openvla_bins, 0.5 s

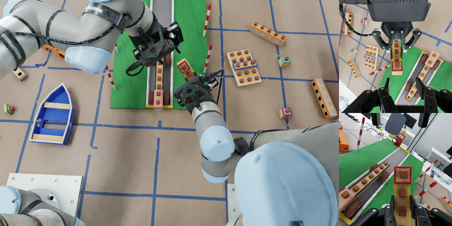R 73 -113 834, -13 -62 77, 82 -51 -26, 31. L 0 -167 739, 39 22 89, -84 49 24, 55. Camera 900, 1 -39 -92

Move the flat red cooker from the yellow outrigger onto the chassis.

128 128 128 128 128 128 0 132 129 131 128 128 128 161
